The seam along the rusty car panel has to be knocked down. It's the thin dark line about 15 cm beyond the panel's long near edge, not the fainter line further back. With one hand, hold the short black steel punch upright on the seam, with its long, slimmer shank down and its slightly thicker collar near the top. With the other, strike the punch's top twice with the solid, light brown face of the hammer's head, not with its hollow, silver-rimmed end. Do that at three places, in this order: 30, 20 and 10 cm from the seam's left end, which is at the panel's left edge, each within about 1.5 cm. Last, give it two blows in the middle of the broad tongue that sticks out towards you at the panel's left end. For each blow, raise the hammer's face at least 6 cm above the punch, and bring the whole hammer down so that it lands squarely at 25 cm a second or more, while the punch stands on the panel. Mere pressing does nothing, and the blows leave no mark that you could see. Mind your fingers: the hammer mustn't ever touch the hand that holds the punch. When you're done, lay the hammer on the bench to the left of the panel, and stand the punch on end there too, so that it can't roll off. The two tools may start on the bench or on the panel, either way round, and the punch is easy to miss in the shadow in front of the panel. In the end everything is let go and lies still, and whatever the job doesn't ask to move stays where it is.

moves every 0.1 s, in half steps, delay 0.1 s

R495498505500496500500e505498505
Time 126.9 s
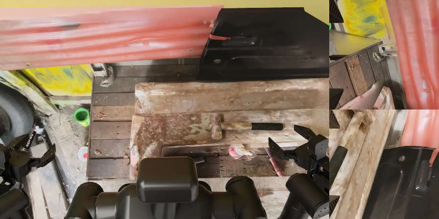C570 R610751321468559574591498542108e598764224 L386755316527558577594500467108e403758207

R479496522499486496500e521494517
R457492544499470492500e542486533
R433490558498456488500e561474550
R415492561496444487500e572464563
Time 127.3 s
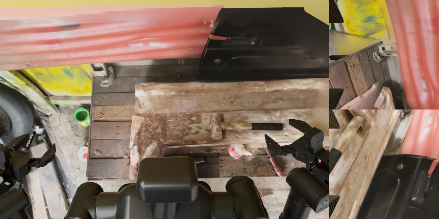C570 R602750328458562566581494558108e605761230 L386755316527558577594500467108e403758207

R407498559493438481500e580450574
R405508549488436478500e581436579
R408520534483436474500e577422582
R422532519479440471500e571412581
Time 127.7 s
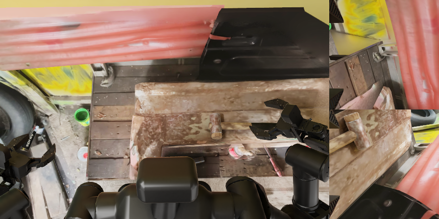C570 R583751338444573539547490588108e620749244 L386755316527558577594500467108e403758207

R440542504475444470500e560404577
R464548492474450468500e548400569
R487548486475460470500e536402557
R505544483475470472500e526410546
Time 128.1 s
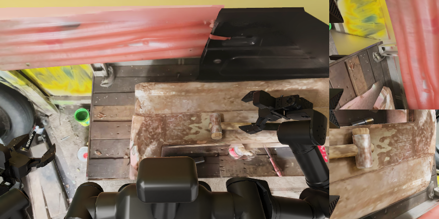C570 R574760337453588506512500599108e630731257 L386755316527558577594500467108e403758207

R515536483478478475500e517422538
R518524485483484483500e510440525
R514514489490492490500e506464513
R510506496497498494500e503486504
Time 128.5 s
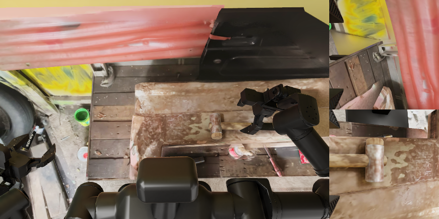C570 R577765335465593490501511599108e633719262 L386755316527558577594500467108e403758207

R502502500
R500500500
hold
hold
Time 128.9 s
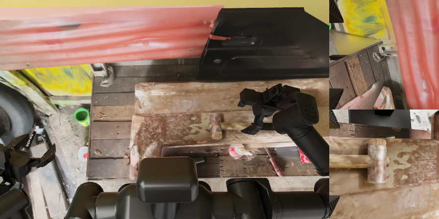C570 R577766334466593490501511599108e633719263 L386755316527558577594500467108e403758207

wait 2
R489530498e500506500
R468586489498500500500e498520498
R458604479e495526497
R472560478494498503500e498516498
R493514493
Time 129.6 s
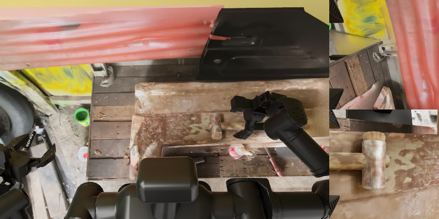C570 R571780332465593489501512599108e633721262 L386755316527558577594500467108e403758207

hold
hold
hold
hold
R500500500500500500460
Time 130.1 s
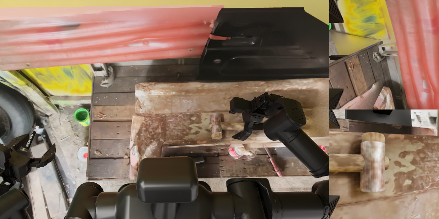C570 R572780332465593489500512599108e633721262 L386755316527558577594500467108e403758207

R500500500500500500460
R500500500500500500460
R500500500500500500460
R500500500500500500460
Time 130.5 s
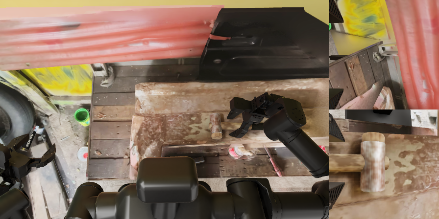C570 R572780332465593489500512599063e633721262 L386755316527558577594500467108e403758207

R500500500500500500460
R500500500500500500460
R500500500500500500463
R500500500500500500469
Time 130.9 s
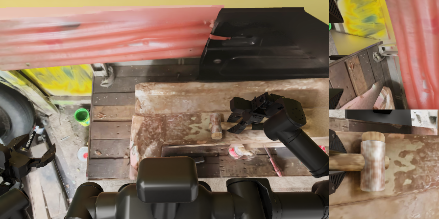C570 R572780332465593489501512599031e633721262 L386755316527558577594500467108e403758207

R500500500500500500469
R500500500500500500469
R500454500
R500406500
R484380491506482501490
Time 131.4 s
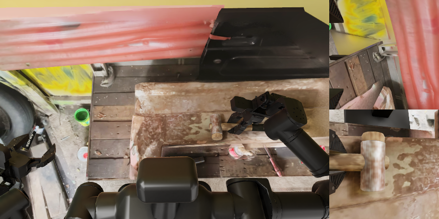C570 R571773330464592486501515599031e633718263 L386755316527558577594500467108e403758207

R471386473507468503490e506446509
R464394455505460503490e505442507
R469396459506460501490
R482436479504478501490
